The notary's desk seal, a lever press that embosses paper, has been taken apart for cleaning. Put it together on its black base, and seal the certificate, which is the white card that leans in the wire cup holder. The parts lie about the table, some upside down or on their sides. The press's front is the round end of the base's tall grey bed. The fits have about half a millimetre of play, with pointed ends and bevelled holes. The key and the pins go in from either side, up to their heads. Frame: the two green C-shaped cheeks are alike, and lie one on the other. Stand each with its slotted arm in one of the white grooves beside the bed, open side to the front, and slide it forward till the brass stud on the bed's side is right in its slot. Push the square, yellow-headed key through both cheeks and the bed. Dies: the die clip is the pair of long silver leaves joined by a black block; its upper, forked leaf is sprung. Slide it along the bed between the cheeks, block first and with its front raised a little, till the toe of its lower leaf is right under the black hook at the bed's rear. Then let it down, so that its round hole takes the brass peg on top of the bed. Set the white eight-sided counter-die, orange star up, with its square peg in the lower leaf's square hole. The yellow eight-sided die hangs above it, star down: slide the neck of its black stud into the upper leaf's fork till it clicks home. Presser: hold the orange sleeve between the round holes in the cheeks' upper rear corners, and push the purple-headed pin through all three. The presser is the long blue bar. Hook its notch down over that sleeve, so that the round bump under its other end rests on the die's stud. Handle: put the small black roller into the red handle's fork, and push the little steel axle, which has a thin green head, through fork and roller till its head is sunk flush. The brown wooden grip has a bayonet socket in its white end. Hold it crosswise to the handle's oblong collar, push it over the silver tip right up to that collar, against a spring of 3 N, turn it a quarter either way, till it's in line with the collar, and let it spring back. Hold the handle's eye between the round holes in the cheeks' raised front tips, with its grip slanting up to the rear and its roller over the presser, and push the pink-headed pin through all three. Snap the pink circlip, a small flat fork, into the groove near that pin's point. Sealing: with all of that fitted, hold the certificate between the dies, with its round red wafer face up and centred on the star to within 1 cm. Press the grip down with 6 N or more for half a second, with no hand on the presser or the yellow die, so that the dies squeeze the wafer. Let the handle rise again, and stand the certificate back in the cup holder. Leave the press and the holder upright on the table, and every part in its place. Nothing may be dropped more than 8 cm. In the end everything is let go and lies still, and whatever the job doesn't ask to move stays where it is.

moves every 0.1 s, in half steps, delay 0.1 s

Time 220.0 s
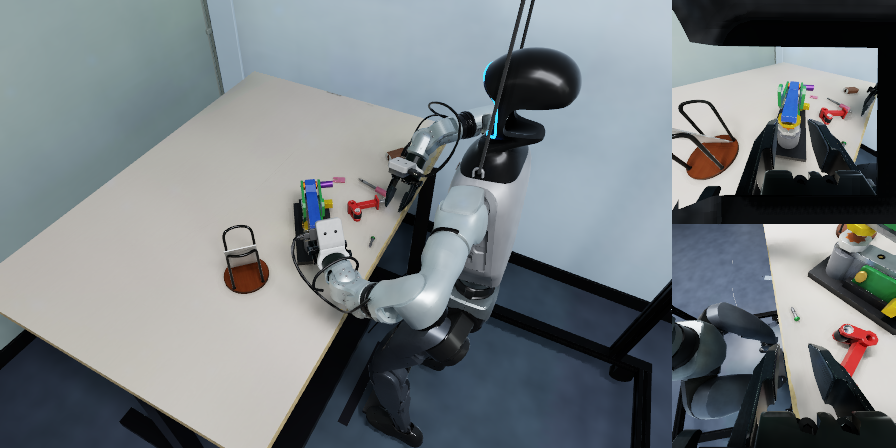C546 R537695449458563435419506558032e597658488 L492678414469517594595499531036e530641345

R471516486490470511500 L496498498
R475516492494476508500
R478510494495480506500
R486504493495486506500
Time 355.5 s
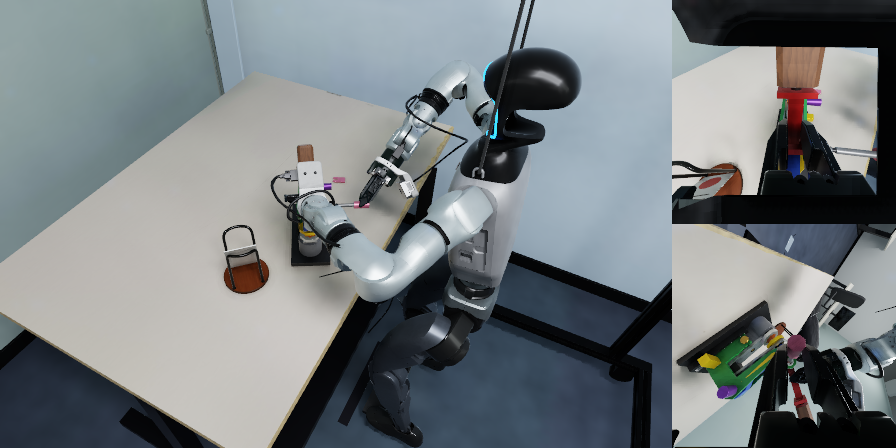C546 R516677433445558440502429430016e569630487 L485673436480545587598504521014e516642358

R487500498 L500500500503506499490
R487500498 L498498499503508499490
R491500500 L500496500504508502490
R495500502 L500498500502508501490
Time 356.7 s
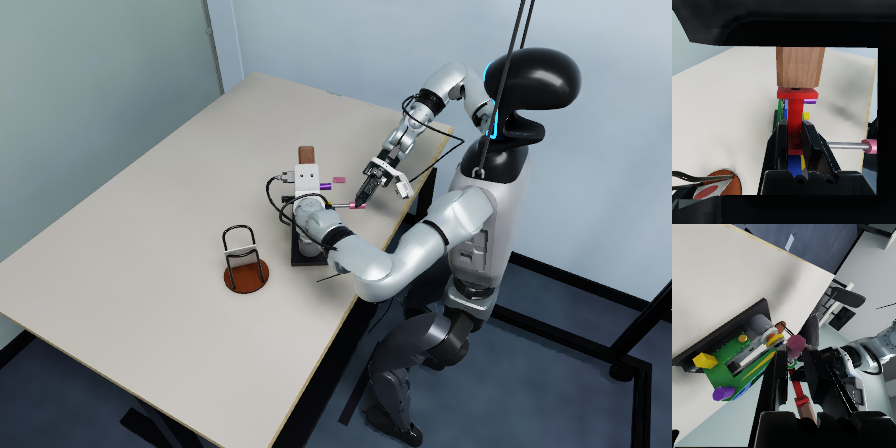C546 R514677433445558440502429430016e567630487 L485673436488544589599502512014e515643358

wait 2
R501500498
R501498498 L500496500
hold
R498498499
R493500501
R491500500
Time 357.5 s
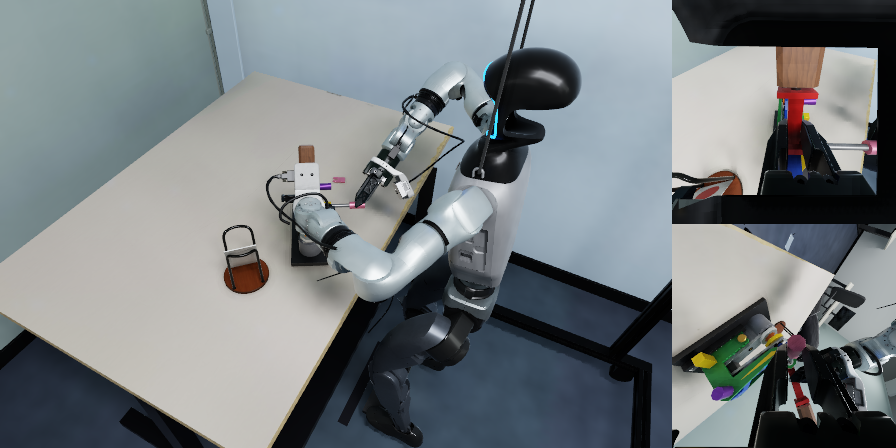C546 R513677433445558440502429430016e567630486 L485673436488544589599502512014e515643358

R488500501
R488500501
R487500500
R487498500
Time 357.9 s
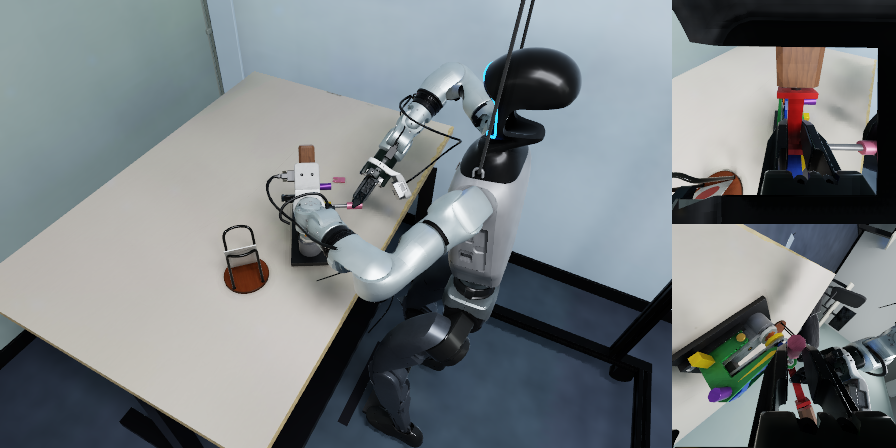C546 R512677433446558440502429430016e566630486 L485673436488544589599503512014e515643358

R487498500
R489498499
R489498499
R489498499
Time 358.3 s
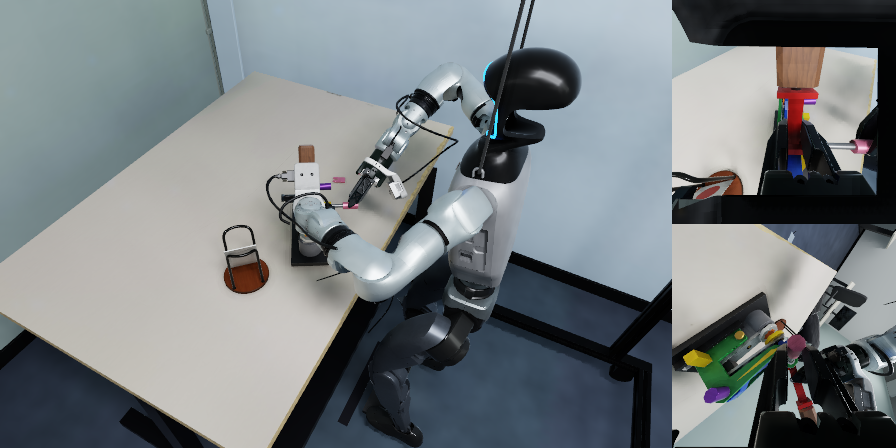C546 R510677433445558440501429429016e565630485 L485673436488544589599503512014e515642358

R489498499
R487498498
R486498498
R485498499
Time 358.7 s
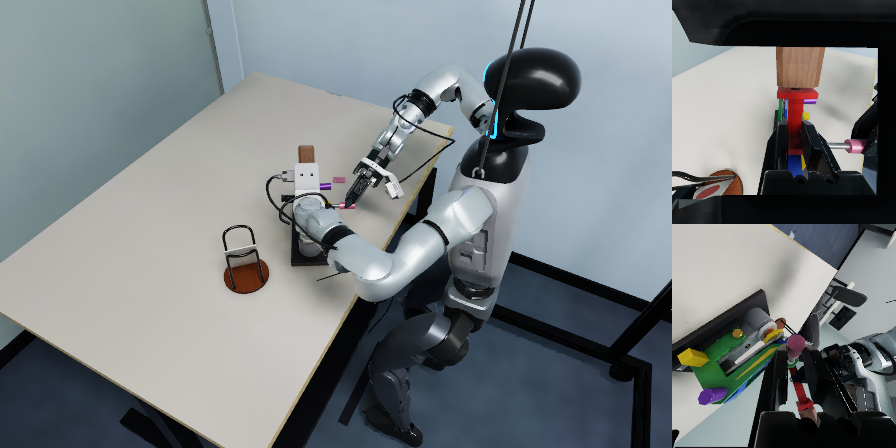C546 R508677433446559440502429429016e563630484 L485673436488544589599503512014e515642358

R487498500
R487498500
R485498499
R487498500
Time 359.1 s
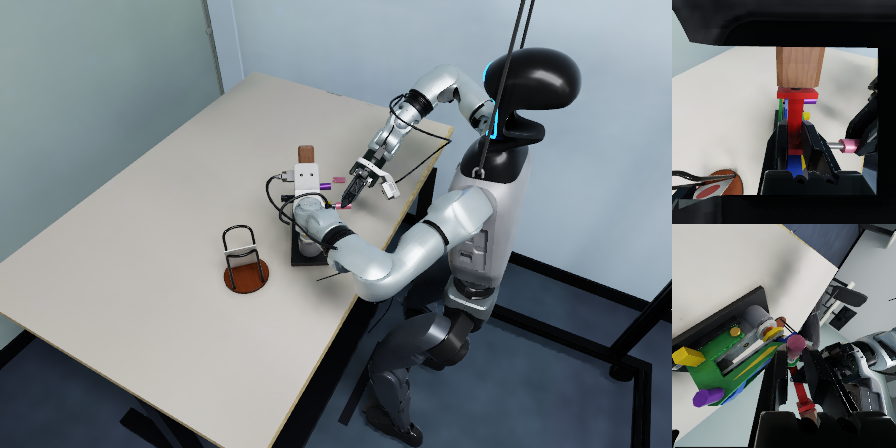C546 R505677433446559440502429429016e562630483 L485673435488544589599503512014e515642358

R487498500
R485498499
R487498500
R487498500
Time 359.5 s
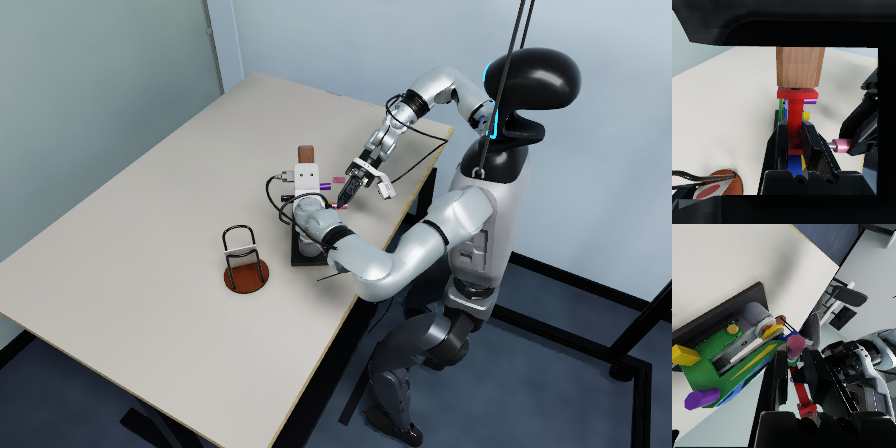C546 R503677433446559440502429429016e560631482 L485673435488544589599503512014e515642358

R482498500
R484498501
R500500500500500500490 L500500500
R500500500
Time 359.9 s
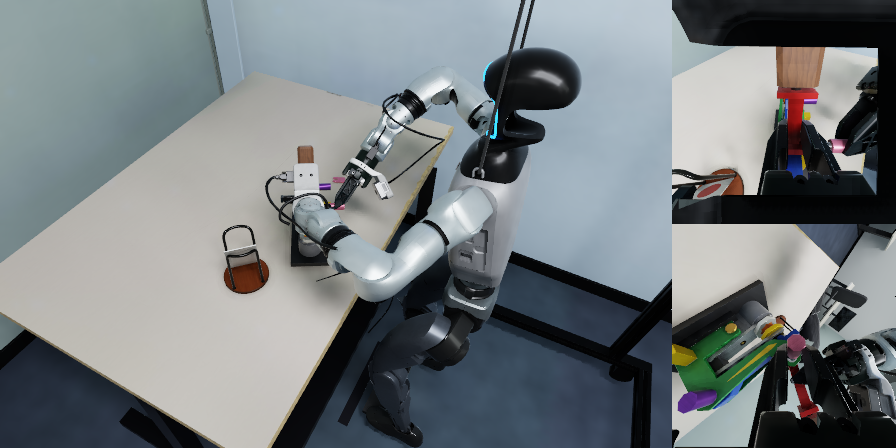C546 R502677432447559439502429430016e559631482 L484673435487544589599503513014e515642358

hold
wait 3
R501500498501500498490
R496500498487500498490
R492500498475500497490
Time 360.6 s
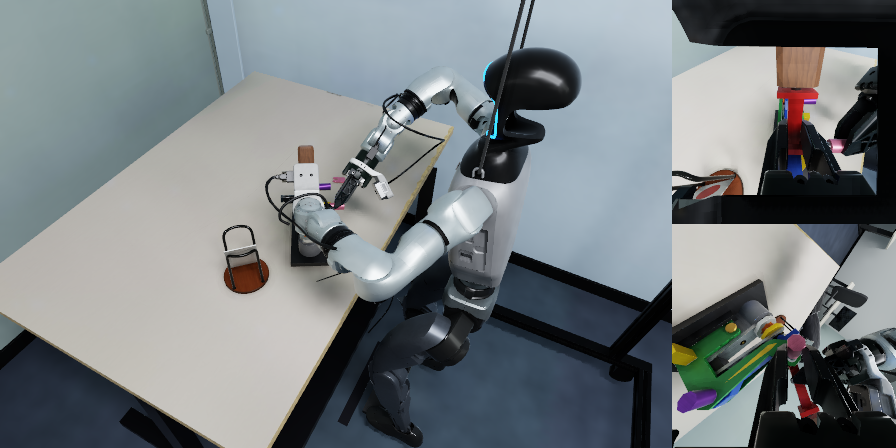C546 R502677432446559439502429430016e559631482 L485673435488544589599502512014e515642358

R487498498468500498490
R485498499470502499490
R484498501479502499490
R500500500500500500490
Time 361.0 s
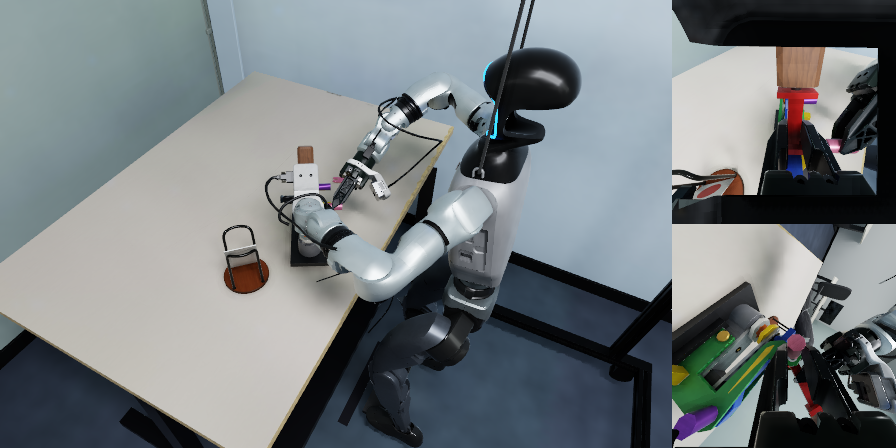C546 R501677432447548430501418443016e559634482 L484673435488544589599503512014e515643358

R500500500500500500490
hold
hold
hold
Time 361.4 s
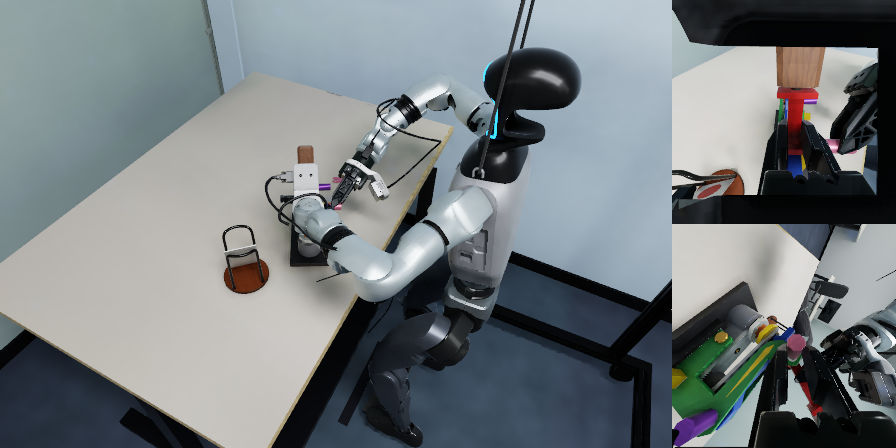C546 R500677432447547429501417444016e559635482 L484673435488544589599503512014e515643358

hold
R502500501 L501502498
hold
R500500500504500500490
R497500501509500500490
R493500501513500502490
R491500500513500502490
R488500503513502502490
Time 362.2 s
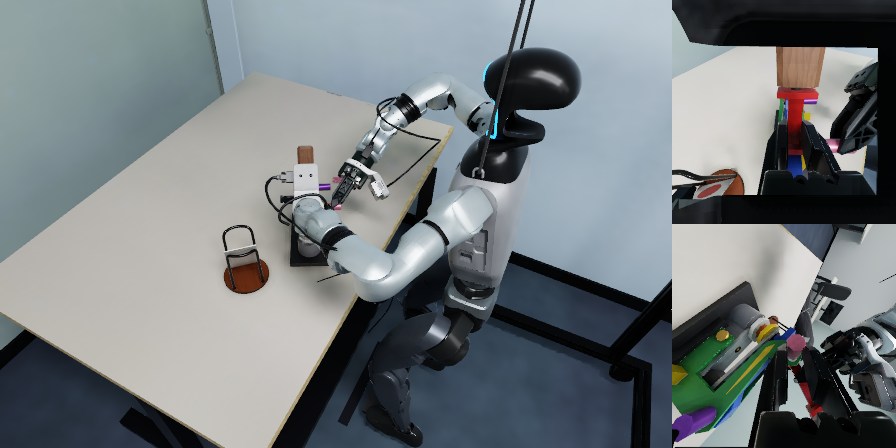C546 R500677432448550431501419441016e558634482 L484673435488544589599503512014e515643358

R486498502513502502490
R486498502514502502490
R485498504514502502490
R483498503514504502490
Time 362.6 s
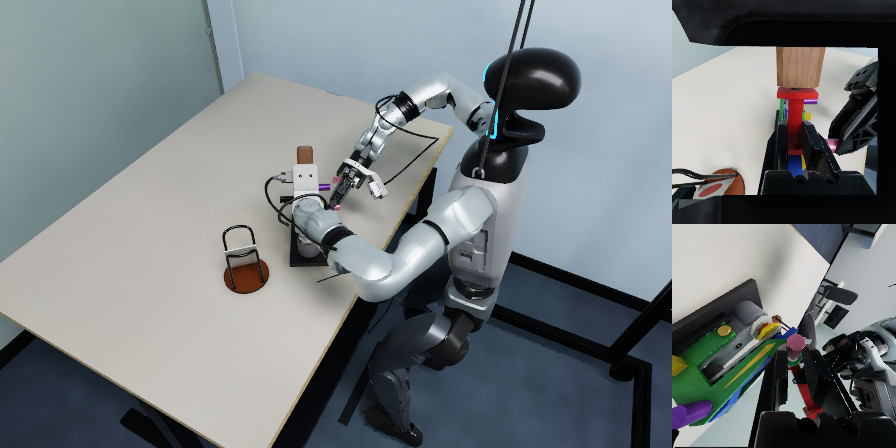C546 R499677432449555434502424435016e557633481 L484673435487544589599503513014e515642358

R500500500500500500490 L500500500
R500500500500500500490
hold
hold
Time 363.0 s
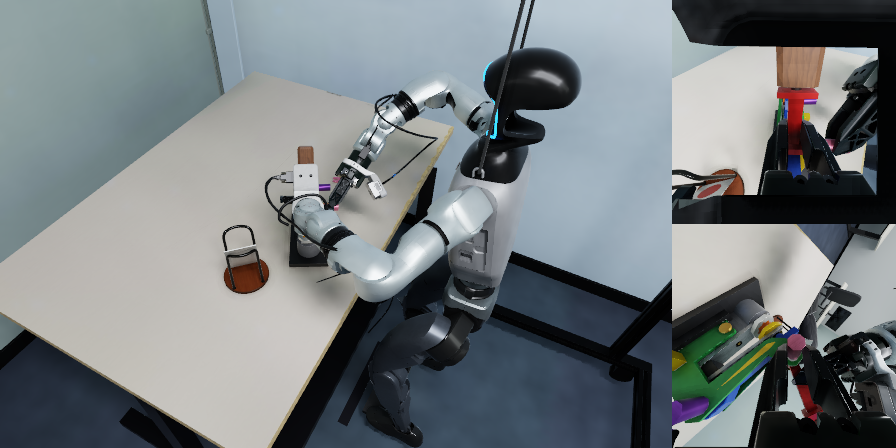C546 R499677432449556435502426433016e557632480 L484673435488544589599503512014e515642358

hold
hold
R500498500500504500490 L496500498
R500498500500508500490 L497502496
R501498498500508500490 L497500496
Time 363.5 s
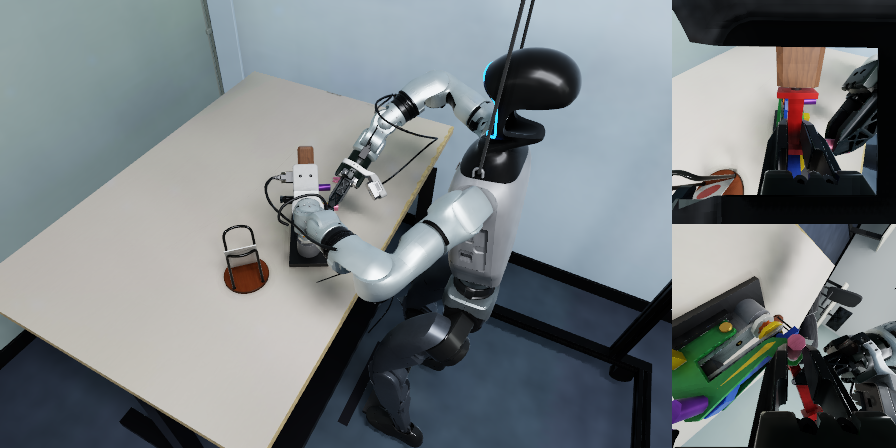C546 R499677432448557436502426433016e556632480 L484673435489544589599502512014e515643358

hold
R497498501489502499490 L496500498
R495498502480502499490 L496500498
R496498500474500499490 L496500498
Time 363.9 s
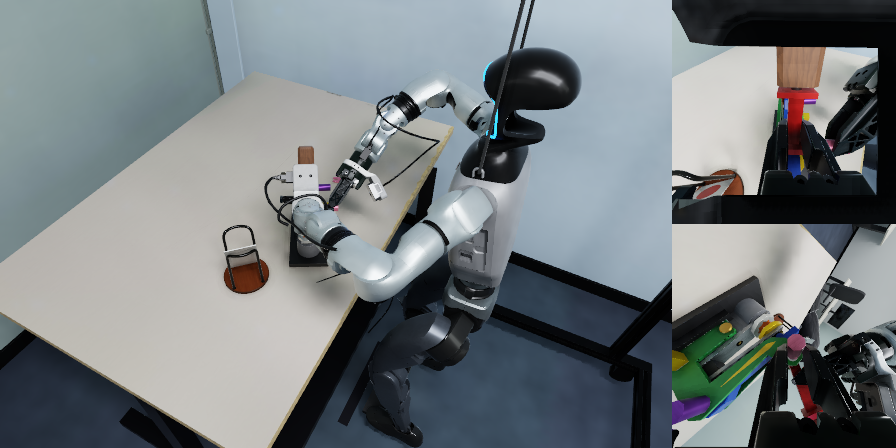C546 R499677431447556436500425434016e557632480 L484673435489544589599502511014e515643358

R494496499474500499490
R493498501479502499490
R490498502483502499490
R490498502489502499490
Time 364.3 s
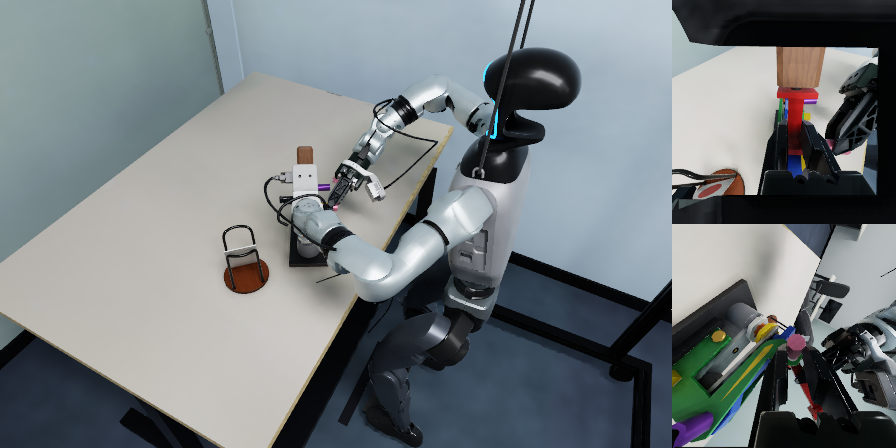C546 R498677431448547429500417445016e557635481 L484673435488544589599503512014e515643358

R488498501494502499490
R488498503502504501490
R488498503506504501490
R488498503514504502490 L504500500
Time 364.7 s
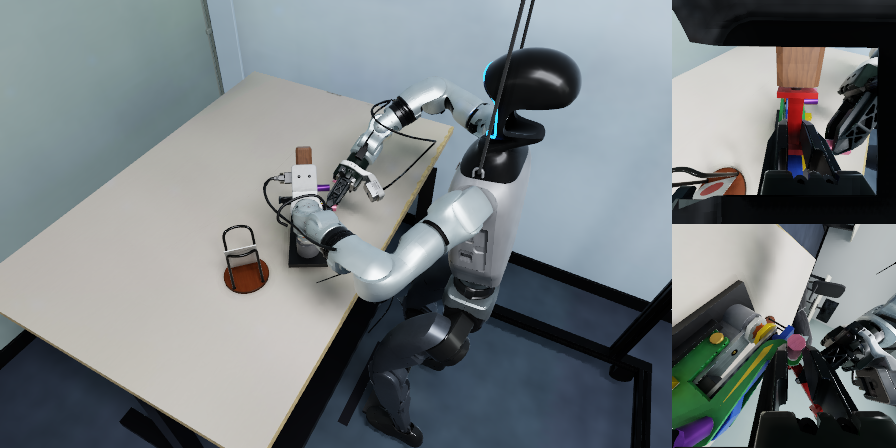C546 R497677431449546427500415447016e556636480 L483673435487544589599503513014e515642358

R485500504519506502490 L504500500
R485500504523506502490 L505500503
R500500500500500500490 L500500500500500500490
R500500500500500500490
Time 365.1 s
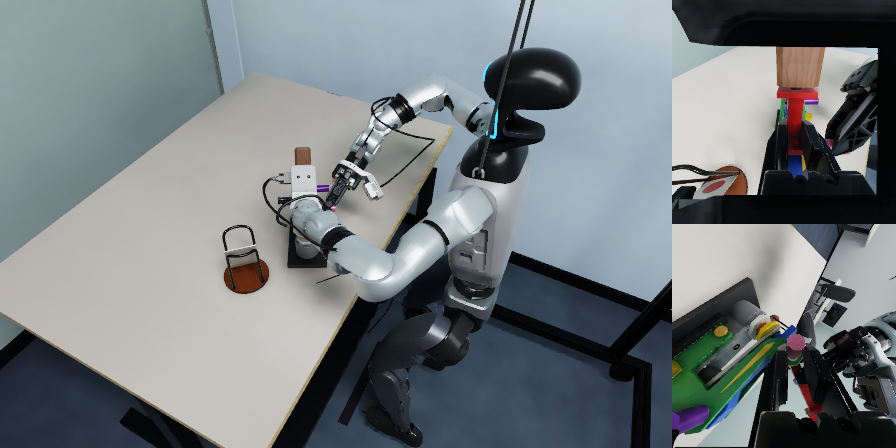C546 R497677431449553432501421439016e555634479 L483673434486544589599503514014e515642358

hold
hold
hold
hold
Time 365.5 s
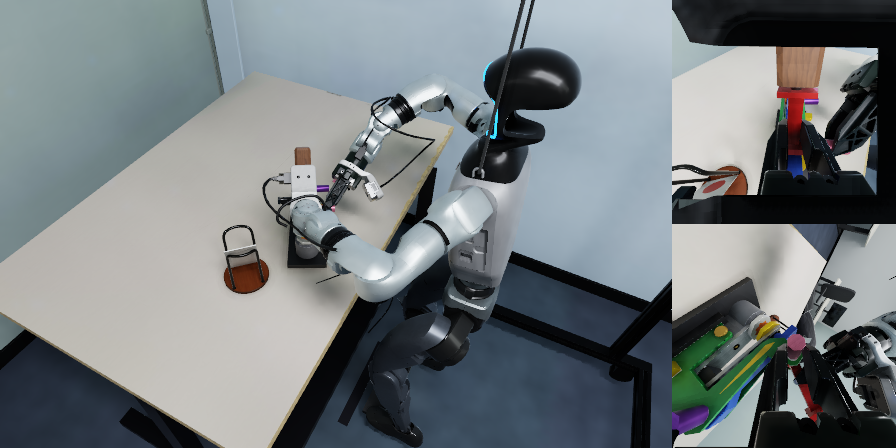C546 R497677431449552432501421439016e555634479 L483673434486544589599503514014e515642358

hold
R499498502499504502490
R499496502
R498496504501506503490
R498496504
R496496503
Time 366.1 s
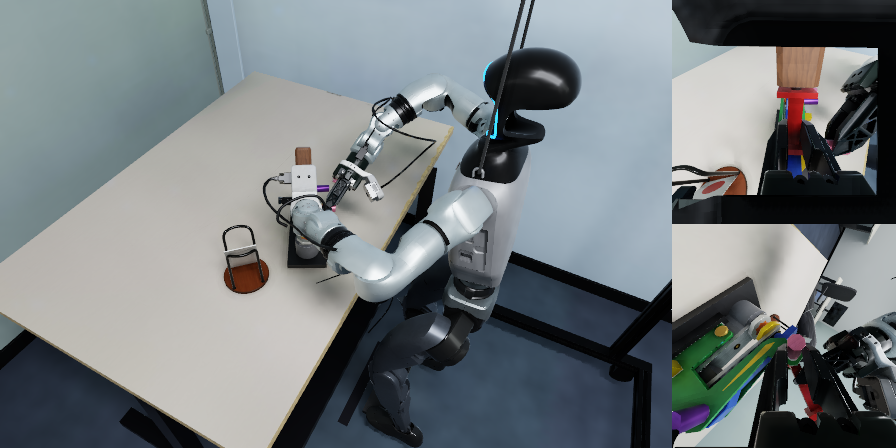C546 R497677431448552432500421439016e556634479 L483673434487544589599503513014e515642358

R496496503
R496496503
R496496503
R496496503
R496496503
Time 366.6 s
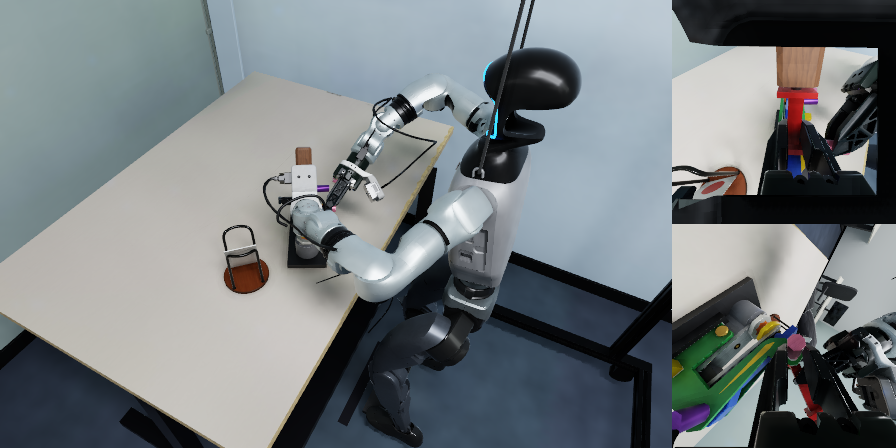C546 R497677431447552433500421438016e556634480 L483673434487544589599503513014e515642358

R496496503
R497496501
R497496501 L498500499500502500490
R497498501
R497498501 L499500497500504500490
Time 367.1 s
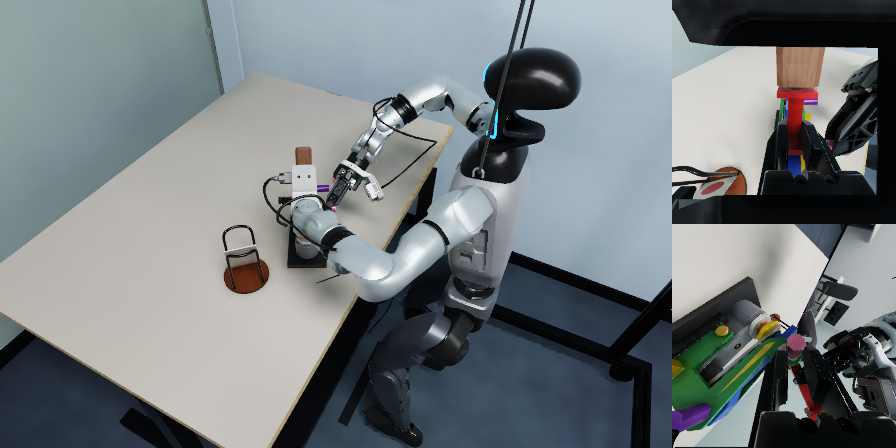C546 R497677431447552433500421438016e556634480 L483673434487544589599503513014e515642358

L501502498499506502490
L501502498499506502490
L497502496
L497502496
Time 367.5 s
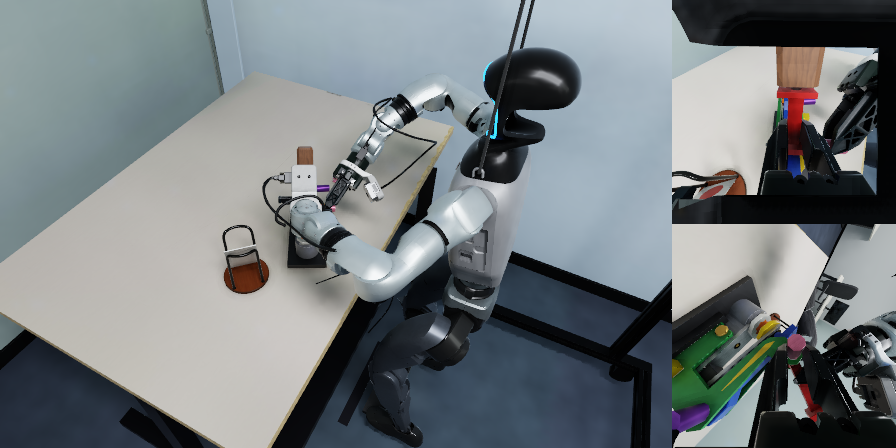C546 R497677431447552433499421439016e556634480 L484673434490543590600503509014e515643358

L496502498
L495502497
L496502498
hold
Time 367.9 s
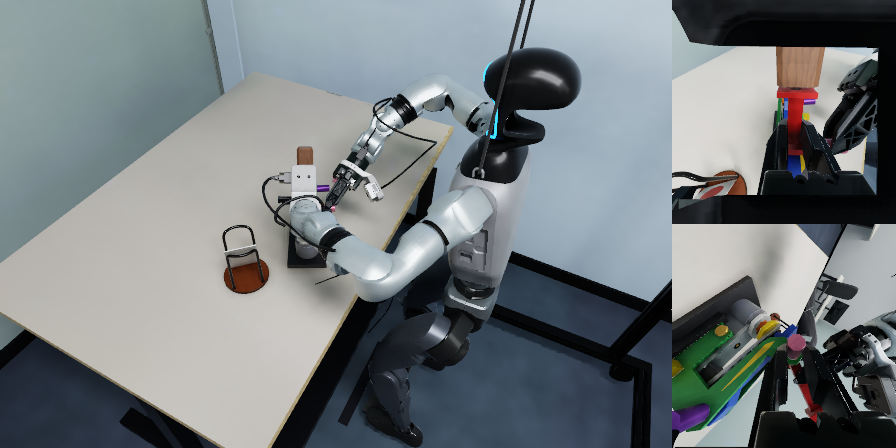C546 R497677431447552433499421439016e556634480 L484673434490543590600503509014e515643358

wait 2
R499498502491500500490
R497498501482500500490
R496498500478500500490
R493498501480500499490
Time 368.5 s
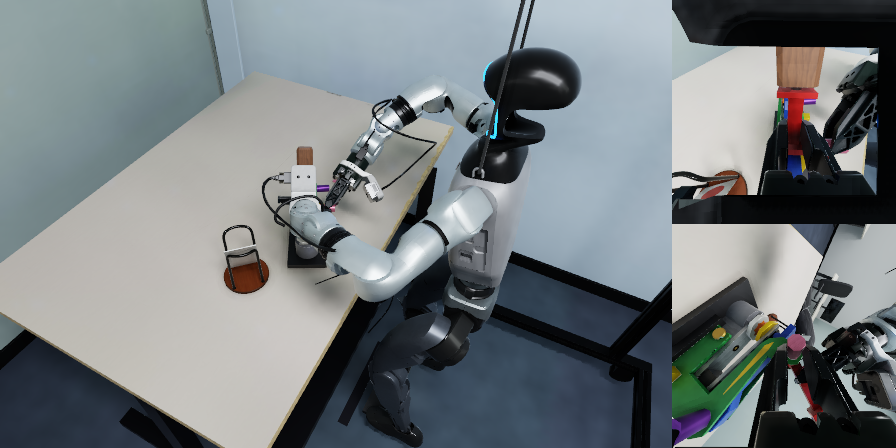C546 R497677431447548430500417444016e556635480 L484673434490543590600503509014e515643358

R493498501485500499490
R493498501489500499490
R496500500496502500490
R496500500501502498490
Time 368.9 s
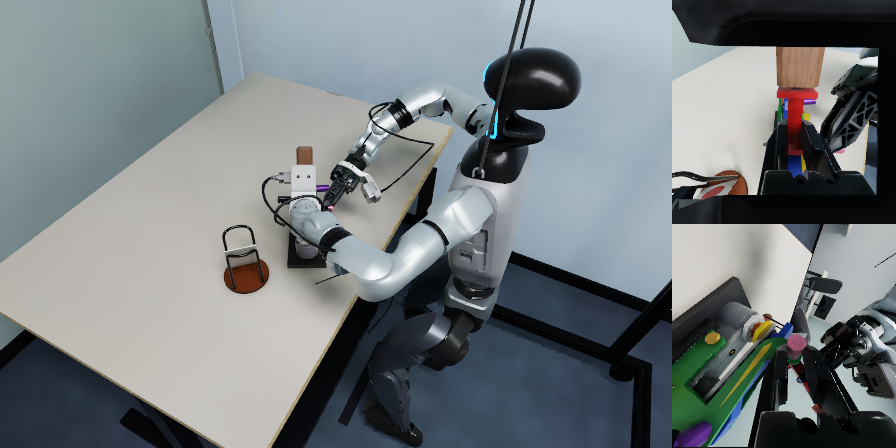C546 R496677431447541426500413451016e555638480 L483673434490543590600504509014e515643359

R496500500509502500490
R493500501516502499490
R493500501521502499490
R493500501524502500490
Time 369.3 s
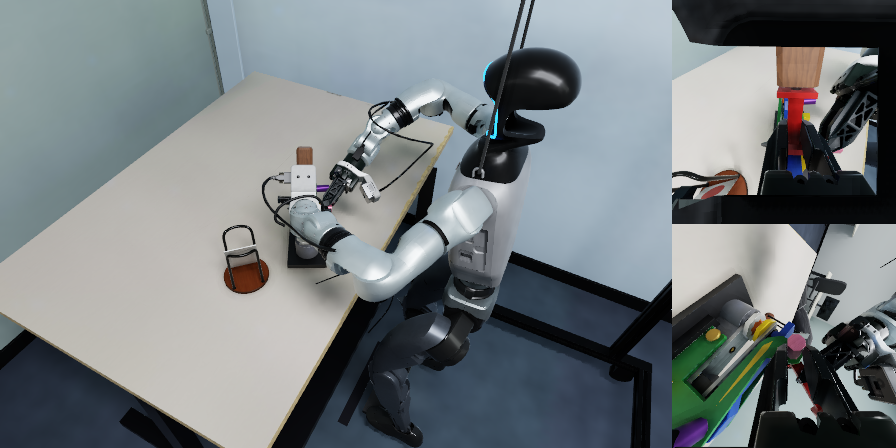C546 R495677431447546429500416446016e555637479 L483673434490544589600504509014e515643359

R496500500516502499490
R497500501507502499490
hold
hold
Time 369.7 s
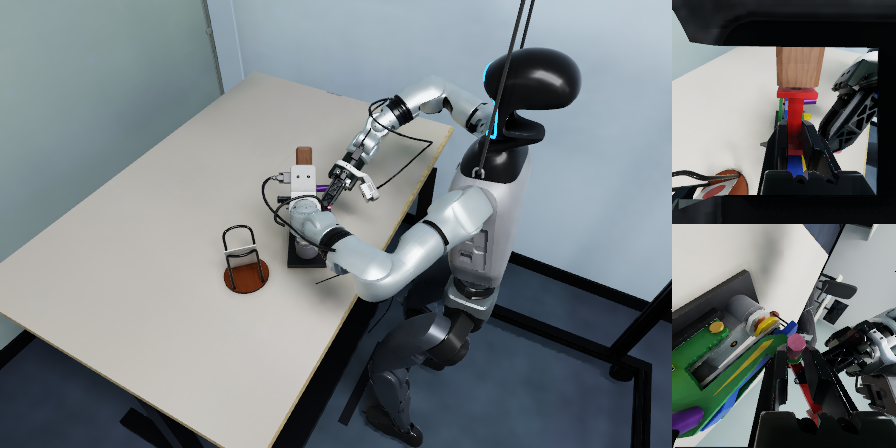C546 R494677431447551433500421439016e554635478 L483673434489544589599504510014e515643359

hold
R497498501500500500515
R499498502502500501515
R500500500502500501513
R512512494501496494500
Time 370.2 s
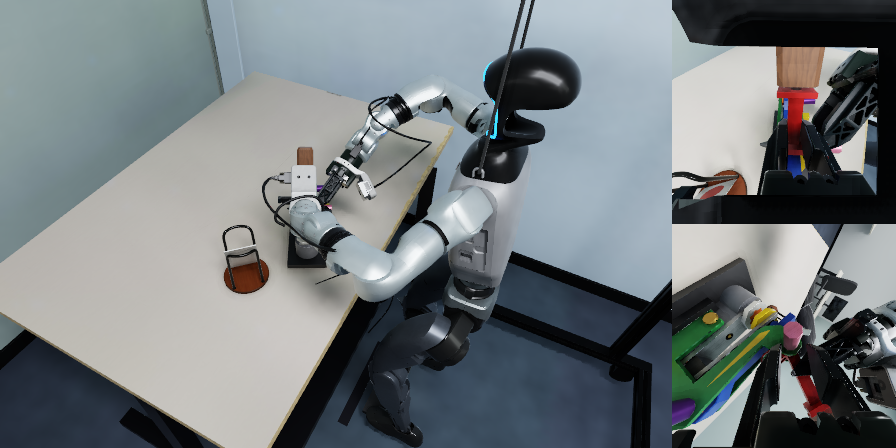C546 R493675431444550434501420439029e554634478 L484673434491544589600503509014e515643358

R510512498
R507510499
R504508500
R507500508
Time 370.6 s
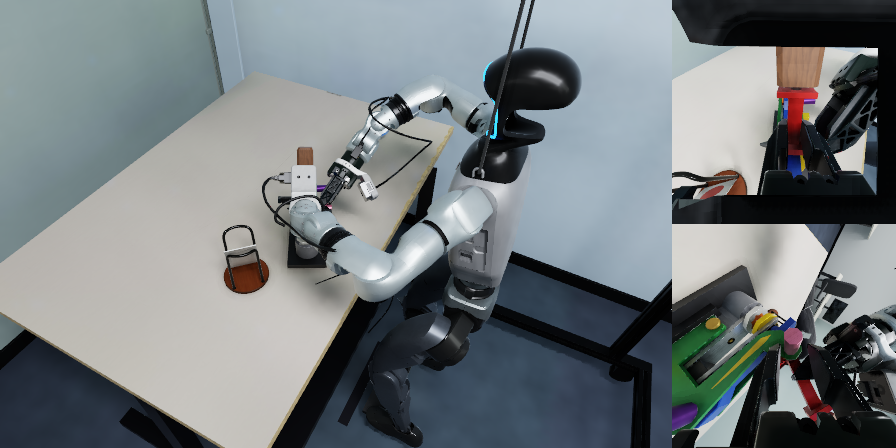C546 R494676431446551433500421439030e554634478 L484673434491544589600503509014e515643358

R513492515
R523484526502500501510
R529476532502500501510
R530494550514498498507
